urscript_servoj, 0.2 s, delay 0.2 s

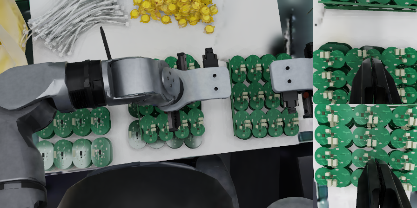R joints -49 -85 72 7 30 -10 55, 213 -226 47, -3 43 -90, 100 3 -2, 0. L joints -80 21 -74 -4 -68 66 -3, 209 -75 47, 1 -41 -91, -100 -4 1, 0. Camera 100 -2 726, 15 -1 -99, -6 -100 0
servoj([-0.8556, -1.4892, 1.2644, 0.1214, 0.5176, -0.1672, 0.9630]) # right
rq_move(255) # right
servoj([-1.3898, 0.3717, -1.2951, -0.0773, -1.1868, 1.1598, -0.0550]) # left
rq_move(255) # left

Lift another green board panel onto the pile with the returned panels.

servoj([-0.8994, -1.4605, 1.2633, -0.0246, 0.5065, -0.0077, 0.9107]) # right
servoj([-1.3652, 0.5252, -1.3028, -0.2147, -1.1760, 1.1315, -0.0837]) # left
